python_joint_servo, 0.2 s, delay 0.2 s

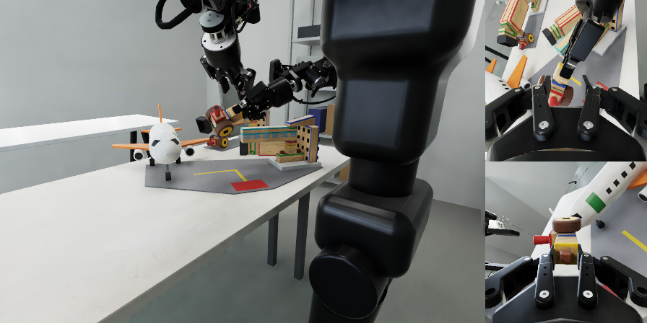R joints 44 -31 18 102 -73 3 -7, 365 19 204, 45 81 -38, 43 -56 -71, 32. L joints -83 54 2 -118 113 -23 -6, 334 68 263, 35 -65 -67, -93 -17 -32, 46. Camera -131 587 296, 62 -73 -29, -77 -64 0
right.servo_j([0.760, -0.542, 0.317, 1.774, -1.270, 0.044, -0.117])
right.gripper.move(0.032)
left.servo_j([-1.449, 0.948, 0.037, -2.058, 1.965, -0.401, -0.108])
left.gripper.move(0.046)

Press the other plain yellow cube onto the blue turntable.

right.servo_j([0.763, -0.543, 0.322, 1.770, -1.267, 0.048, -0.109])
right.gripper.move(0.000)
left.servo_j([-1.528, 0.883, 0.093, -2.081, 2.208, -0.452, -0.116])
left.gripper.move(0.048)
